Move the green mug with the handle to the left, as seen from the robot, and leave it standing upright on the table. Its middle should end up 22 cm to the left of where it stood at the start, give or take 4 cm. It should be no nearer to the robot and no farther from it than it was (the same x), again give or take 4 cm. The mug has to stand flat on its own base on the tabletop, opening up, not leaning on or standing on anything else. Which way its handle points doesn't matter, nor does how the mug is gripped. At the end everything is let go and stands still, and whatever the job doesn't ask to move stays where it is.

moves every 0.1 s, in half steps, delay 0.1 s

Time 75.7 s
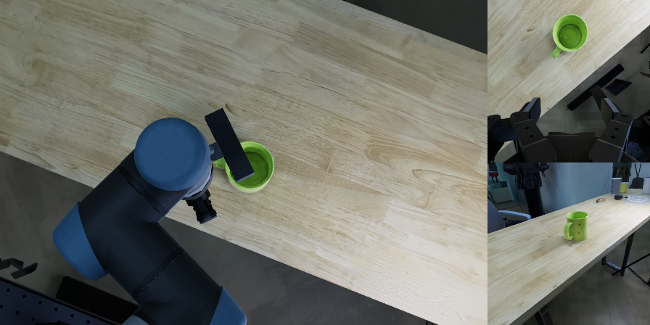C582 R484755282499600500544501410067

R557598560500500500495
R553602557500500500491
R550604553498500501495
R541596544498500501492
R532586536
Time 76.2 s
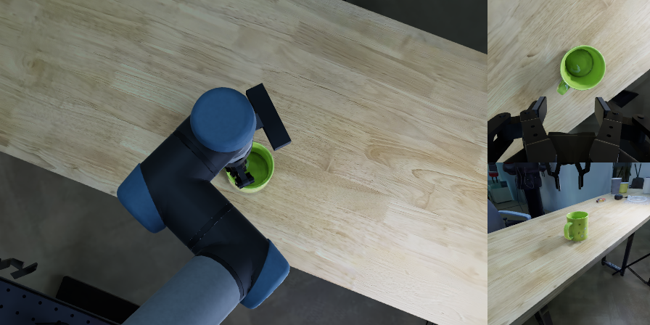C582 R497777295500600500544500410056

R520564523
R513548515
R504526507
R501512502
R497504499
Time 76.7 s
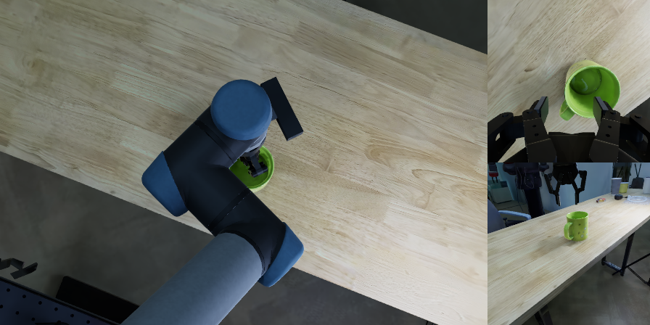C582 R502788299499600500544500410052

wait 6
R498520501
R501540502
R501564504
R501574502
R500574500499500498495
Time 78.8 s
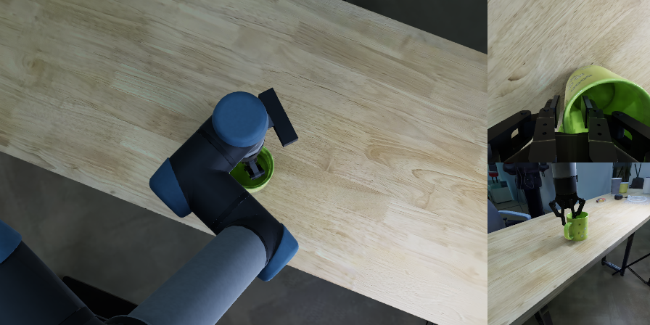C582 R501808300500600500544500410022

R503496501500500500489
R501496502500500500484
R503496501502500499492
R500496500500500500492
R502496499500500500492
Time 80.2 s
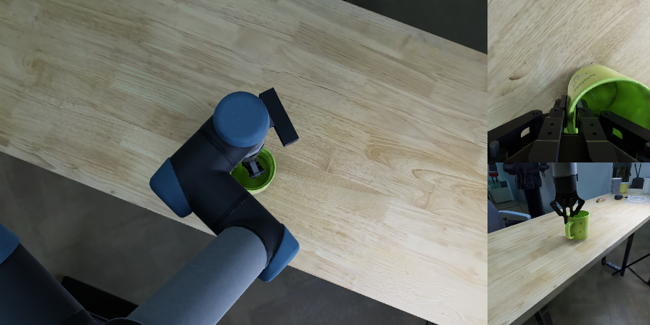C582 R501806300500600500544500410008

R446428523
R409448537
R392474542
R377498547
R376500545
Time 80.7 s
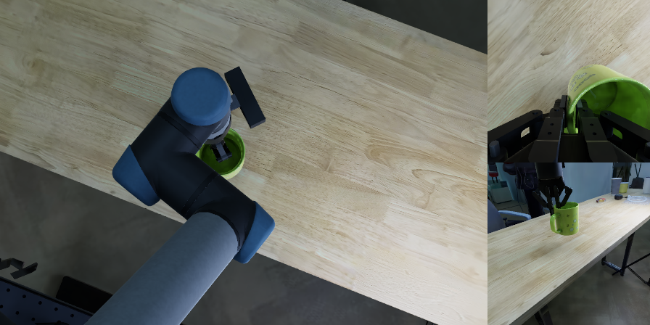C582 R486795306500600500544500410008

R374502546
R376502545
R385512542
R392524538
R424544526
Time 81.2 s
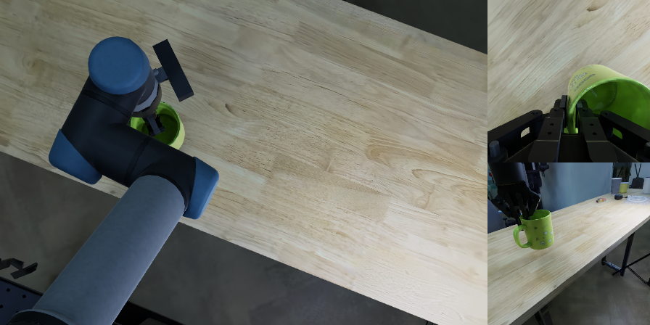C582 R459795316500600500544500410008

R449556518
R479554507
R488544502
R495526497
R495516497
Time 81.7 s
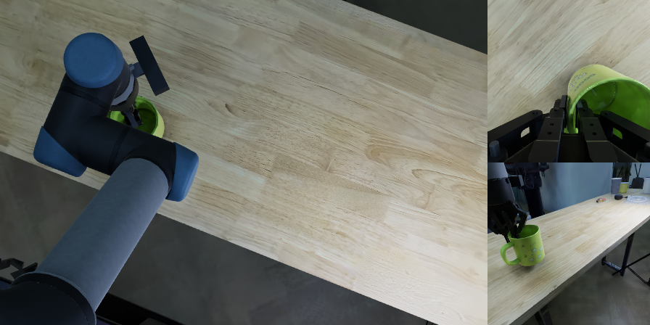C582 R451804320500600501544500410008

R494510495
R496508495
R496508495
R496508495
R497506497
R497504499
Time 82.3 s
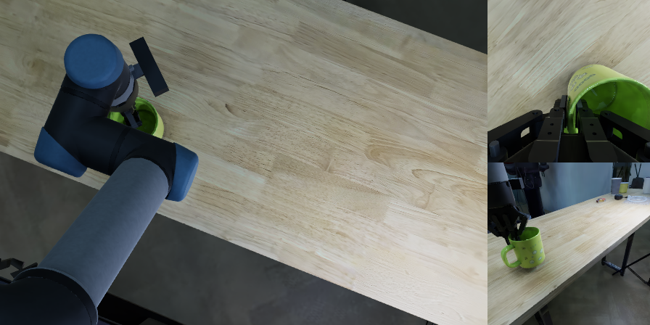C582 R451805320500600500544500410008

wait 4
R500502500
R500504500
R500506500
R500506500
R500506500
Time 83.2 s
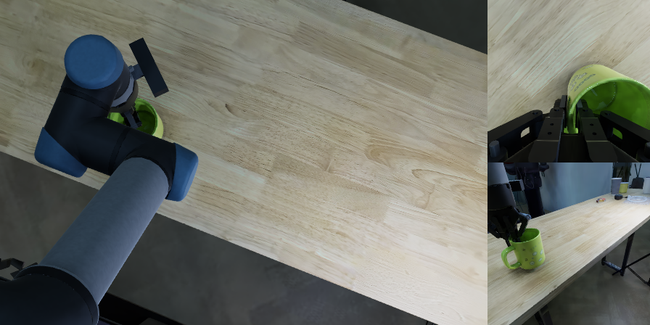C582 R450806320500600500544500410008

R500506500
R500506500
R500506500
R499506498
R499506498
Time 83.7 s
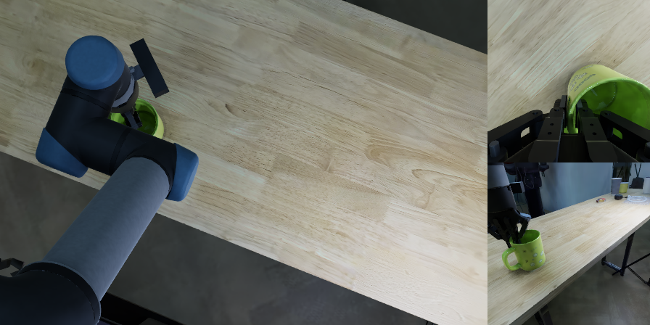C582 R450808320500600500544500410008

R499506498
R500500500
hold
R499498498
hold
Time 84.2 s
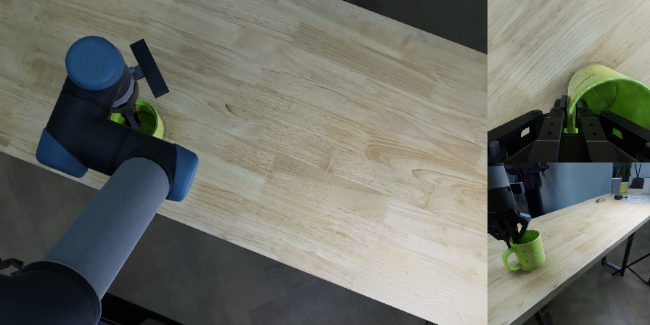C582 R450808320500600500544500410008

hold
R500498500500500500526
R500498500500500500526
R500498500500500500534
R500496500500500500522
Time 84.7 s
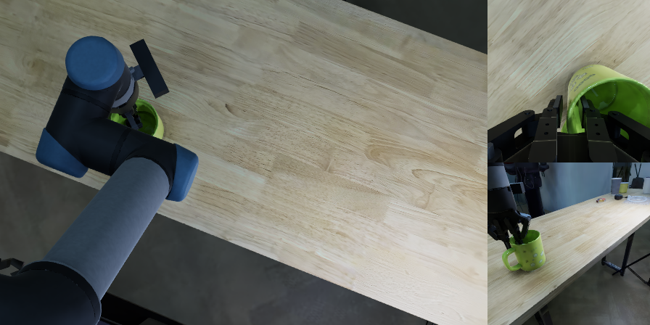C582 R450808320500600500544500410027

R501476502502500499520
R501458502502500499512
R501418502502500499525
R501394502500500500516
R501382504500500500525
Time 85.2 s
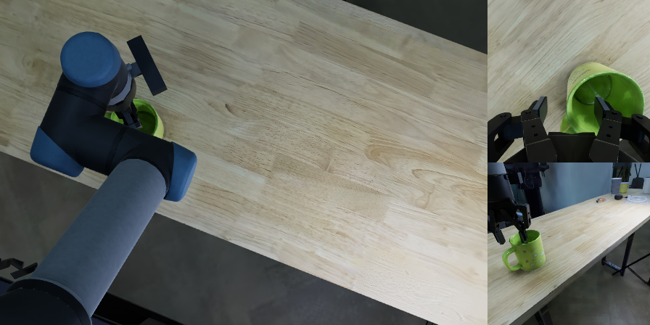C582 R450799319500600500544500410061

R501392504500500500513
R501418504502500499516
R501438504502500499506
R501470504
R501484504
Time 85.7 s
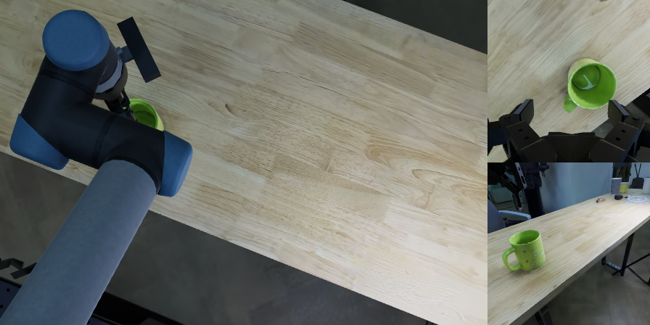C582 R450780319500600500544500410085

R501496502
R501496502
hold
hold
hold
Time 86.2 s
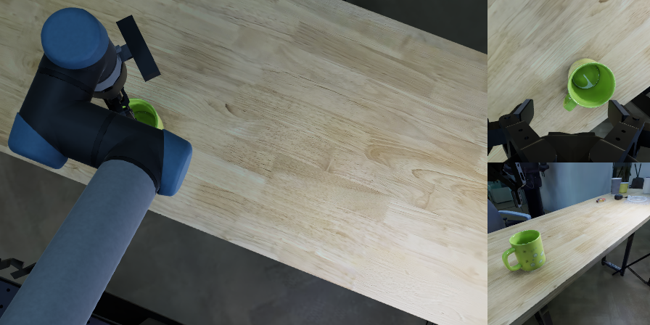C582 R450779319500600500544500410085

hold
hold
hold
hold
hold
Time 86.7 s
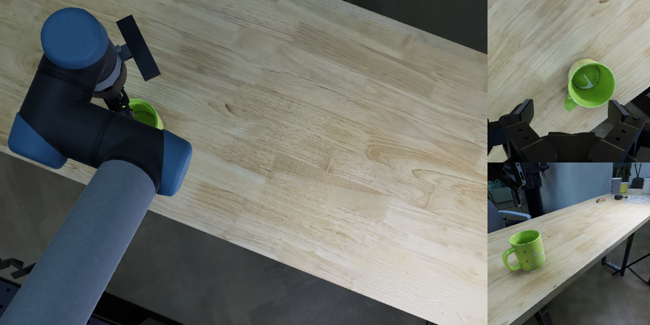C582 R450779320500600500544500410085

hold
hold
hold
hold
hold
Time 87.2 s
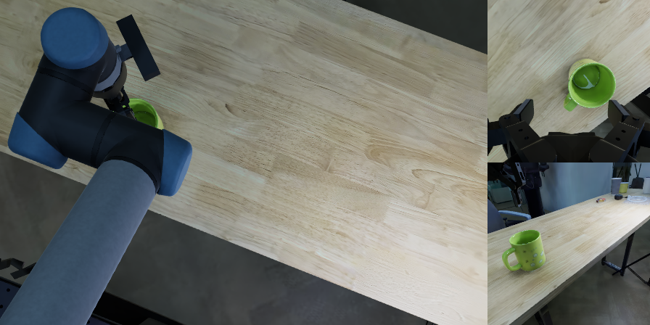C582 R450779320500600500544500410085

done
